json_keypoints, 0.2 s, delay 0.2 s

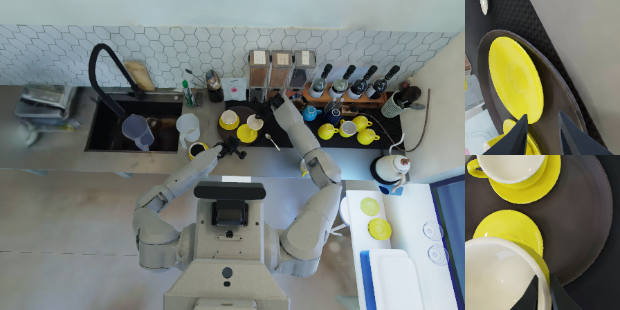R 702 -136 121, 7 46 -89, 89 -43 -15, 9. L 572 -25 48, 53 -45 -71, -55 46 -70, 28. Camera 34 -22 1393, 32 2 -95, 2 -100 -1
{"right": {"points": [693.6, -190.5, 227.6, 689.1, -129.4, 123.3, 714.9, -142.0, 118.9]}, "left": {"points": [508.1, 29.7, 133.6, 559.1, -13.9, 31.2, 585.4, -35.9, 65.0]}}

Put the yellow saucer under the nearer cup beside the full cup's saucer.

{"right": {"points": [694.2, -191.5, 230.8, 694.1, -129.8, 127.4, 711.9, -138.4, 124.2]}, "left": {"points": [509.3, 29.4, 134.9, 561.7, -14.2, 33.3, 587.3, -36.1, 67.1]}}
